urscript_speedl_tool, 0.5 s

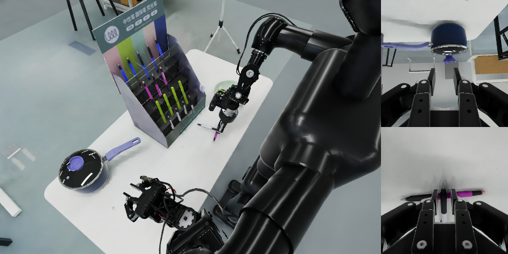R 145 836 536, -16 99 2, -40 -5 -91, 23. L -192 651 182, -75 49 44, -52 -4 -85, 30. Camera 860, 0 84 55, 100 0 0

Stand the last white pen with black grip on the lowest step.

speedl(in_tool([0.003, 0.001, 0.003, 0.00, 0.01, 0.01]), a=5) # right
rq_move(255) # right
speedl(in_tool([0.000, 0.000, 0.000, 0.00, 0.00, 0.00]), a=5) # left
rq_move(167) # left
